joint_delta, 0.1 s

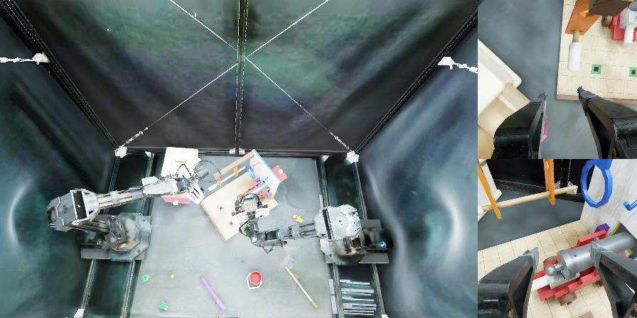R joints 5 21 20 -77 70 125, 157 -40 134, 90 20 -39, 23 -97 5, 56. L joints 26 -12 36 11 39 -26, 184 156 149, 30 -36 -88, -72 -69 4, 33. Camera -209 9 1248, 44 -1 -90, 2 -100 2

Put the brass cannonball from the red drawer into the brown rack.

R536467521598490450500 L523499490481556463501
